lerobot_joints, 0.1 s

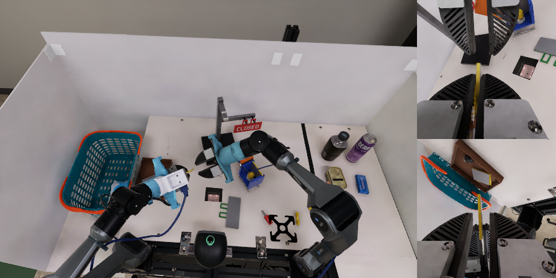R joints 34 96 -80 49 57 68, 250 86 213, -3 76 -65, -79 -42 -46, 21. L joints -29 43 -38 -13 38 54, 223 139 214, 64 -48 -60, -76 -42 -49, 5. Camera -142 44 952, 57 2 -82, 6 -100 1
{"right_j1.pos": 34.5, "right_j2.pos": 96.3, "right_j3.pos": -80.3, "right_j4.pos": 49.2, "right_j5.pos": 57.0, "right_j6.pos": 67.8, "right_grip.pos": 22, "left_j1.pos": -28.9, "left_j2.pos": 43.3, "left_j3.pos": -38.4, "left_j4.pos": -12.6, "left_j5.pos": 37.6, "left_j6.pos": 54.1, "left_grip.pos": 5}

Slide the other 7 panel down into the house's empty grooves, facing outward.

{"right_j1.pos": 35.0, "right_j2.pos": 96.1, "right_j3.pos": -80.4, "right_j4.pos": 48.5, "right_j5.pos": 56.8, "right_j6.pos": 67.4, "right_grip.pos": 21, "left_j1.pos": -29.0, "left_j2.pos": 43.5, "left_j3.pos": -37.8, "left_j4.pos": -12.4, "left_j5.pos": 37.9, "left_j6.pos": 53.1, "left_grip.pos": 0}
